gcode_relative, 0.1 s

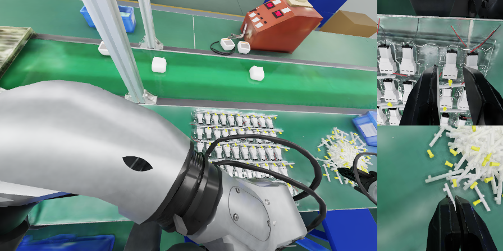R 159 -504 33, 52 -33 -79, -54 -84 0, 3. L 108 -94 54, -9 -1 -100, -2 100 -1, 23. Camera 153 1 377, 44 -8 -89, -5 -100 7

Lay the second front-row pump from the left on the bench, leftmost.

T1 G91 G1 X-5.1 Y4.5 Z-0.6 A0.2 B-0.2 C0.0 S23.8
T2 G91 G1 X1.9 Y0.6 Z-8.6 A0.1 B0.0 C-1.0 S24.5
